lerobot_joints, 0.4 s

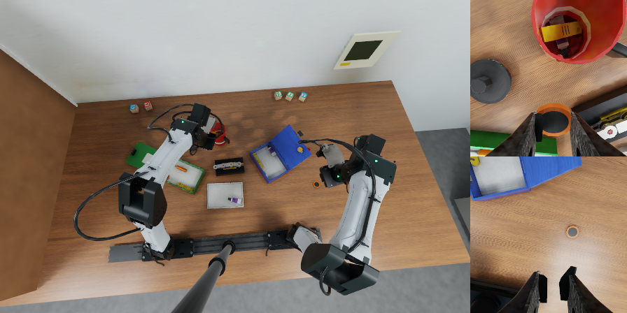R joints -34 74 71 -78 -9 -45, 210 -355 214, 20 4 -98, 21 -98 1, 24. L joints -23 114 93 -52 0 -1, 411 71 124, 25 -13 -96, -38 -93 2, 29. Camera 55 -27 896, 34 -2 -94, -8 -100 -1
{"right_j1.pos": -33.6, "right_j2.pos": 74.4, "right_j3.pos": 71.1, "right_j4.pos": -78.0, "right_j5.pos": -8.6, "right_j6.pos": -45.4, "right_grip.pos": 23, "left_j1.pos": -23.3, "left_j2.pos": 113.6, "left_j3.pos": 92.9, "left_j4.pos": -52.2, "left_j5.pos": 0.5, "left_j6.pos": -1.1, "left_grip.pos": 28}

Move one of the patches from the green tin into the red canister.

{"right_j1.pos": -33.6, "right_j2.pos": 74.4, "right_j3.pos": 71.1, "right_j4.pos": -78.0, "right_j5.pos": -8.6, "right_j6.pos": -45.4, "right_grip.pos": 23, "left_j1.pos": -25.3, "left_j2.pos": 114.8, "left_j3.pos": 97.9, "left_j4.pos": -52.7, "left_j5.pos": -0.8, "left_j6.pos": -0.2, "left_grip.pos": 24}
